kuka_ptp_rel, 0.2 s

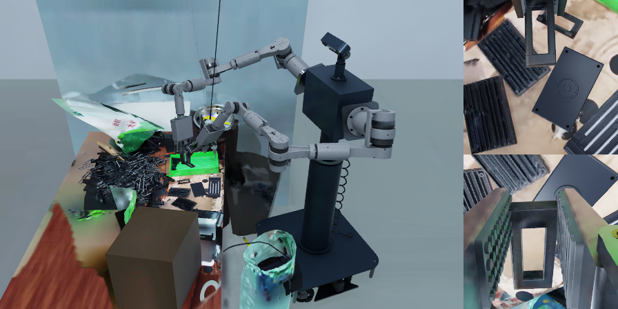R joints -27 70 61 -56 69 91 92, 597 -167 145, 3 30 -95, -87 -46 -17, 21. L joints -6 94 -18 -61 -72 63 -16, 560 -112 208, 35 -40 -85, -90 -41 -17, 79. Camera 946 1414 1274, -28 -78 -56, -94 34 0

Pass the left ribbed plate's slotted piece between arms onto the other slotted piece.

R: GRIP(14.9)
L: GRIP(80.6)
